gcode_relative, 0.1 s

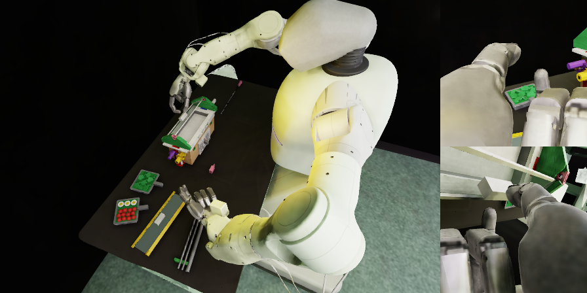R 572 12 191, -38 60 -70, -84 9 53, 23, tips -31 -80 198, -27 -108 197, -15 -76 100, 4 -80 92, 22 -87 79. L 395 364 191, 82 -37 44, 12 -64 -76, 30, tips -34 85 195, -33 122 194, -12 79 98, 5 80 91, 24 86 80. Camera 148 690 863, 22 -61 -76, -94 -34 0

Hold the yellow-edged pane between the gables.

T1 G91 G1 X3.2 Y-4.2 Z14.7 A0.0 B0.0 C0.0 S26.3
T2 G91 G1 X0.0 Y0.0 Z0.0 A0.0 B0.0 C0.0 S31.2
